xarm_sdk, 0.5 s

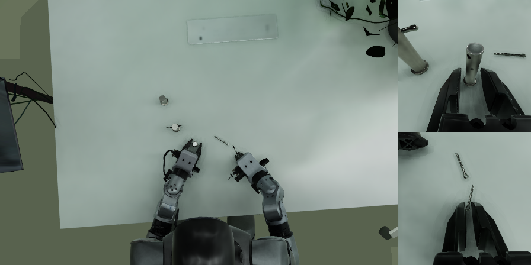R 214 -113 10, 58 45 -67, 62 -78 1, 8. L 257 23 16, 79 -42 -44, -47 -88 0, 26. Camera 235 13 1113, 5 0 -100, -3 -100 0
right.set_servo_cartesian([214.4, -113.4, 10.2, 179.3, -47.7, 38.9])
right.set_gripper_position(79)
left.set_servo_cartesian([257.1, 23.5, 16.4, -179.5, -64.1, -28.5])
left.set_gripper_position(266)

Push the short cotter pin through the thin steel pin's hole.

right.set_servo_cartesian([214.0, -114.8, 7.8, 180.0, -47.0, 38.1])
right.set_gripper_position(0)
left.set_servo_cartesian([259.4, 23.3, 18.9, -179.5, -64.4, -28.8])
left.set_gripper_position(0)
